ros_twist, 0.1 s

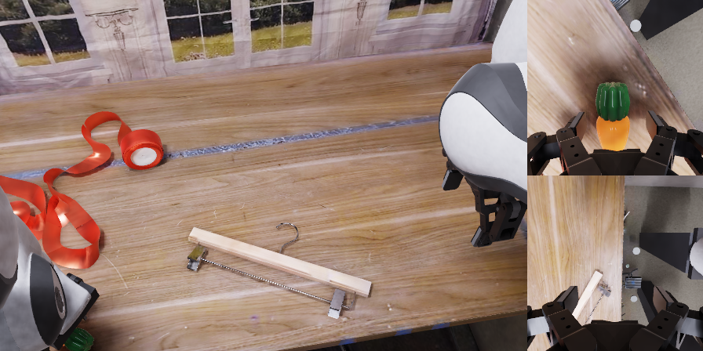R 320 -253 305, -3 0 -100, -100 0 3, 85. L 375 338 31, 1 -1 -100, -80 60 -1, 68. Camera -16 77 860, 62 -12 -78, -18 -98 0

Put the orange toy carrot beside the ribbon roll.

right_twist: {linear: {x: 0.000, y: 0.000, z: 0.000}, angular: {x: 0.00, y: 0.00, z: 0.00}}
right_gripper: {position: 0.085}
left_twist: {linear: {x: 0.004, y: 0.002, z: 0.003}, angular: {x: 0.00, y: 0.01, z: -0.02}}
left_gripper: {position: 0.068}
